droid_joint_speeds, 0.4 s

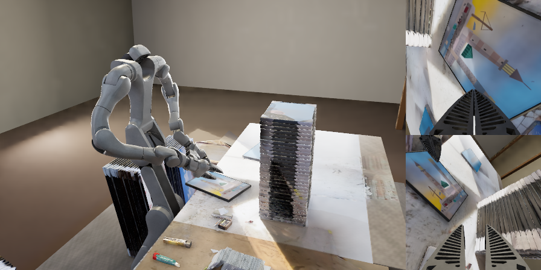R joints -89 -49 -39 -110 -31 2 19, 433 19 221, 49 69 -53, 67 8 73, 46. L joints 106 60 48 -118 -3 58 27, 285 359 67, 59 25 -77, -71 -29 -64, 0. Camera 967 -1663 1095, -32 88 -34, 94 35 0

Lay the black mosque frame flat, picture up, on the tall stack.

[0.13, 0.05, -0.17, -0.06, -0.43, 0.15, 0.14, 0.60, 0.00, 0.00, 0.00, 0.00, 0.00, 0.00, 0.00, 1.00]
